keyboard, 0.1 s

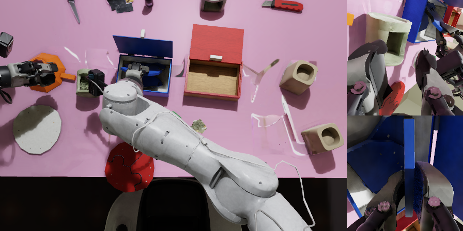R -102 851 282, 6 78 62, 11 -62 77, 7. L -340 806 269, 75 57 32, 52 -82 23, 25. Camera 925, 0 98 17, 100 0 0

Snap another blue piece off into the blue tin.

R> f1 x7
